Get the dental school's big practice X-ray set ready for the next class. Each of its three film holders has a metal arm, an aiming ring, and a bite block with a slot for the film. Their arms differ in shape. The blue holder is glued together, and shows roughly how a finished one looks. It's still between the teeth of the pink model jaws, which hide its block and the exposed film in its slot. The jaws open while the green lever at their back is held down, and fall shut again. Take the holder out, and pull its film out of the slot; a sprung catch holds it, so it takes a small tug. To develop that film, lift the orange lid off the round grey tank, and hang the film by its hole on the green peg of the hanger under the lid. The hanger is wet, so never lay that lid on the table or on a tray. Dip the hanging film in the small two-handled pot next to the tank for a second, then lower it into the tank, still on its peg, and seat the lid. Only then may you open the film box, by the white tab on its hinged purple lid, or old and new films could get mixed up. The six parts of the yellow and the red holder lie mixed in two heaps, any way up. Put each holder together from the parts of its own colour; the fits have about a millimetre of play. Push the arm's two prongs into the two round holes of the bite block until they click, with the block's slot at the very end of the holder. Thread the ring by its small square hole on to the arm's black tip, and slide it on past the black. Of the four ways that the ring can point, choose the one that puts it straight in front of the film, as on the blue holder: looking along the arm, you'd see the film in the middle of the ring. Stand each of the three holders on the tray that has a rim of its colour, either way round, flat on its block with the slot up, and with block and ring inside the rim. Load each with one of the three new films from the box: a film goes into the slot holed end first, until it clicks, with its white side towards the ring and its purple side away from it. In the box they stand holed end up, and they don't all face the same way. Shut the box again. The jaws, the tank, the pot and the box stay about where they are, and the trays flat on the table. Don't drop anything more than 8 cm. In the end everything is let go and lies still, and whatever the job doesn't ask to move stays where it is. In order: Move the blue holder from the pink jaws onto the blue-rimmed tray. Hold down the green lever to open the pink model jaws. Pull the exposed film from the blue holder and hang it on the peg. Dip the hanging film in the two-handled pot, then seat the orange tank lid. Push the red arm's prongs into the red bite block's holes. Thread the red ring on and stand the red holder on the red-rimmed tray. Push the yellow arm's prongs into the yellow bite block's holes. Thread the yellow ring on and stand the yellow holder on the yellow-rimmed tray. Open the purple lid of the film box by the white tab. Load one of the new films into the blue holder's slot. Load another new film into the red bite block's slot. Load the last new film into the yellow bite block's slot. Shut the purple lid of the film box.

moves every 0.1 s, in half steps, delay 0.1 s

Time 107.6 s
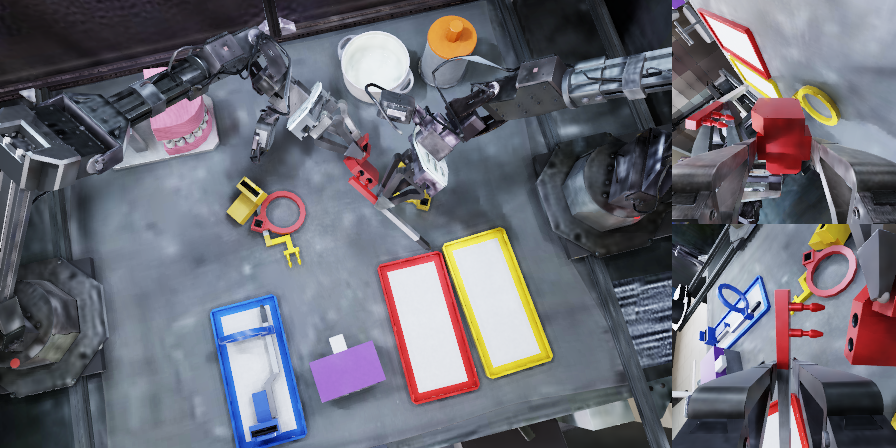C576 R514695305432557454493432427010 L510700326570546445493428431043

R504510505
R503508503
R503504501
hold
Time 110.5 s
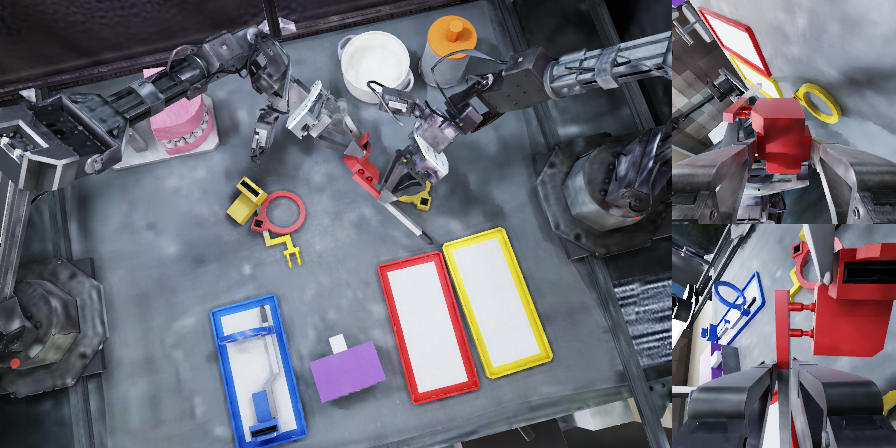C576 R515700309432552448495426433009 L510699327570546446493429430043

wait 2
R501506506
R501510513
R501514517
R501514517
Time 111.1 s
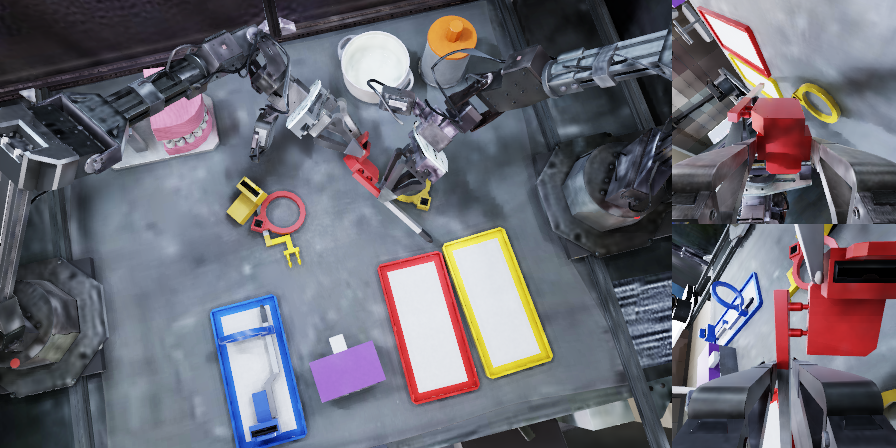C576 R515701311432552448495426433009 L510699327571546446493429430043

R501508511
R501508511
R500512513
R500512515
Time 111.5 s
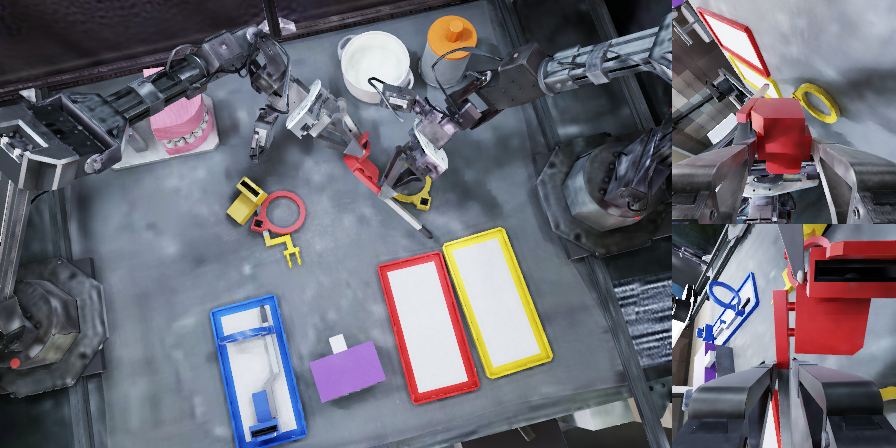C576 R516703312432551448496426433009 L510699327570546446493429430043

R501510513
R501508511 L502498499
R501506511 L502498499
R501506511 L502498499
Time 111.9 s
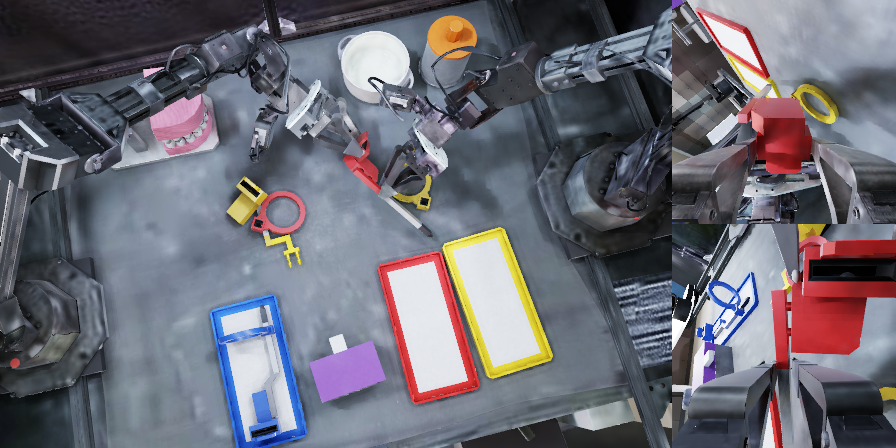C576 R515703312432551447496426433009 L510699327570546446493429430043

R501506511 L502498499
R501506511 L502498499
R500502504
R499496498 L503498497
L503498497
R501498497 L504498494
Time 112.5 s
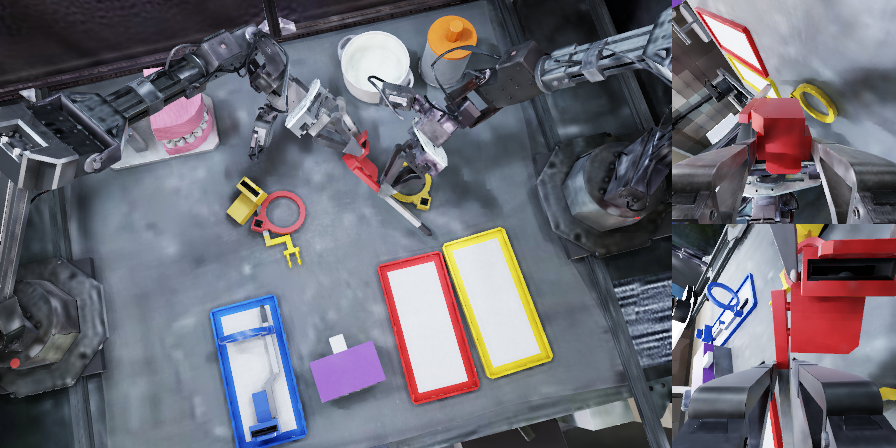C576 R515703312432551448495426433009 L510699328571546446493429430043

L505500496
L503500497
L503498497
hold
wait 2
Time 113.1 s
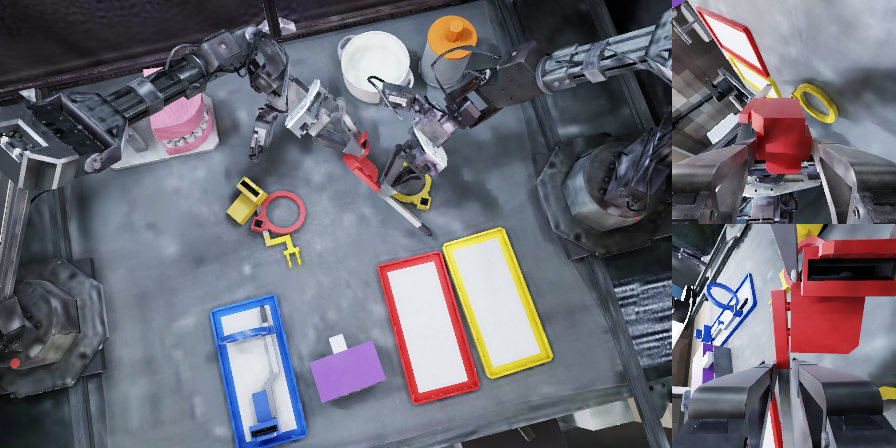C576 R515703312432552448495426433009 L510699327571546446493429430043

hold
hold
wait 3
L503498497500500500514
L503498497500500500514
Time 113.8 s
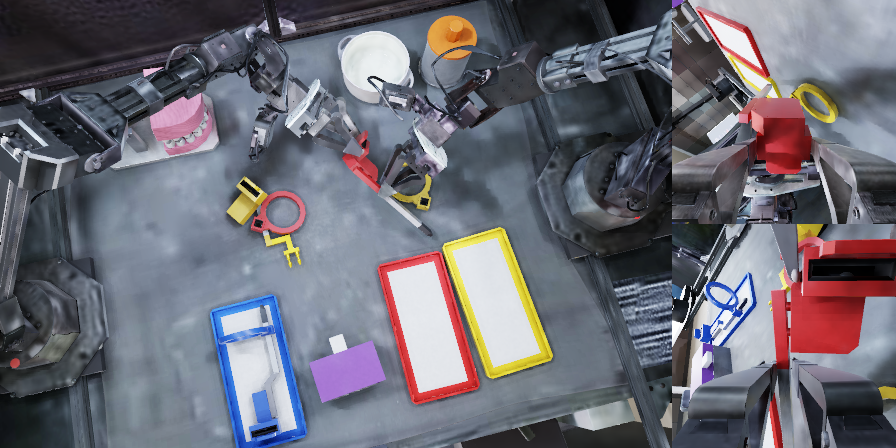C576 R515703312432552448495426433009 L510699327571546446493429430044

L502500499502500499513
R498496496 L496506511
R498496496 L492504517
R498496496 L492506517
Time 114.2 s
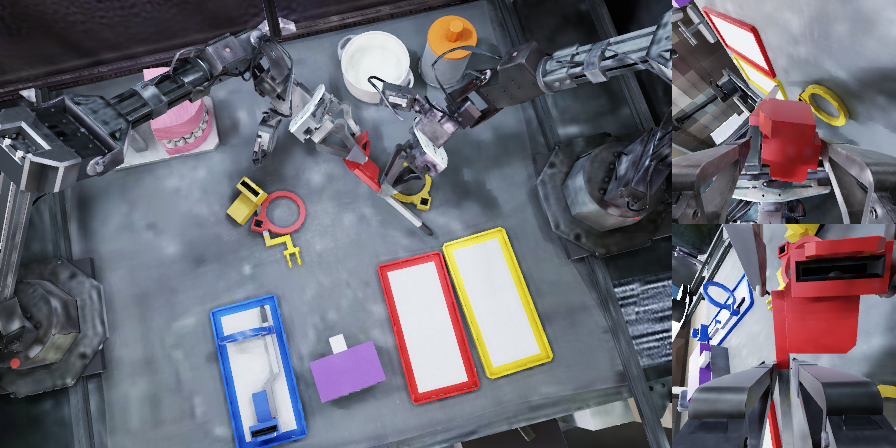C576 R516703313432553449494427432009 L511699325570545444492428431057

R498496496 L491504515
R499496498 L491504515
R500498496 L493502510
L493502510
